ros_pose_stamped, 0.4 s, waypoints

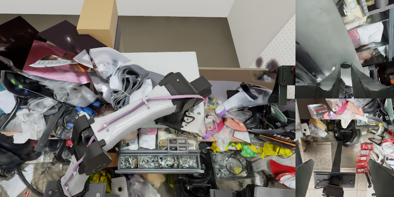R 273 -347 1467, 49 2 -87, 4 -100 -1, 87. L 243 9 1320, 3 -1 -100, -96 29 -3, 15. Camera -8 46 1953, 47 2 -88, 5 -100 1
right_pose: {position: {x: 0.2725, y: -0.3474, z: 1.4667}, orientation: {x: -0.967, y: -0.018, z: -0.252, w: 0.008}}
right_gripper: {position: 0.0870}
left_pose: {position: {x: 0.2435, y: 0.0093, z: 1.3203}, orientation: {x: -0.596, y: 0.803, z: -0.013, w: 0.011}}
left_gripper: {position: 0.0153}

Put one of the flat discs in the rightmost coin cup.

right_pose: {position: {x: 0.2727, y: -0.3473, z: 1.4668}, orientation: {x: -0.967, y: -0.018, z: -0.253, w: 0.008}}
left_pose: {position: {x: 0.2427, y: 0.0073, z: 1.3371}, orientation: {x: -0.596, y: 0.803, z: -0.028, w: 0.008}}
left_gripper: {position: 0.0088}
